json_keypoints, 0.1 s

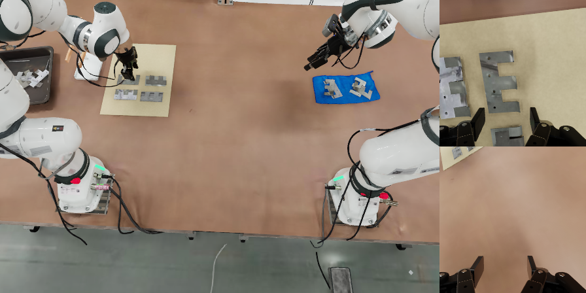R 467 -349 159, -2 56 -83, 88 -38 -28, 62. L 464 402 47, 1 0 -100, 100 -9 1, 63. Camera -285 1 1067, 37 0 -93, 4 -100 2
{"right": {"points": [469.5, -416.5, 258.0, 430.4, -333.7, 170.2, 503.1, -364.9, 147.0]}, "left": {"points": [462.7, 401.5, 167.0, 505.3, 398.0, 47.4, 422.3, 405.2, 46.7]}}

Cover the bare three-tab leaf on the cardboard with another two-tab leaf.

{"right": {"points": [460.7, -449.7, 261.0, 423.0, -373.1, 167.1, 495.8, -406.6, 146.9]}, "left": {"points": [449.4, 436.4, 212.5, 489.6, 426.9, 92.5, 409.2, 446.0, 92.5]}}
